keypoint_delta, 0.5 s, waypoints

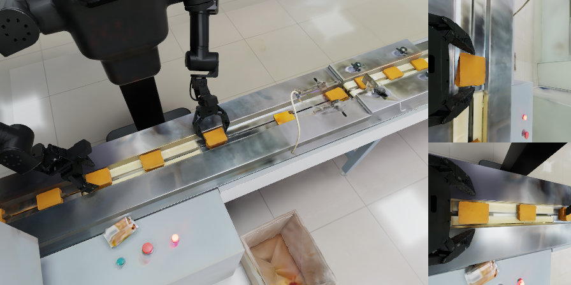R -458 1045 478, 37 92 15, 39 -1 -92, 95. L 9 1057 663, 28 74 -61, -91 1 -41, 94. Camera 1087, 0 85 52, 100 0 0

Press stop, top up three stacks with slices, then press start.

R500488500501499502501500502 L499491501498500497505501503
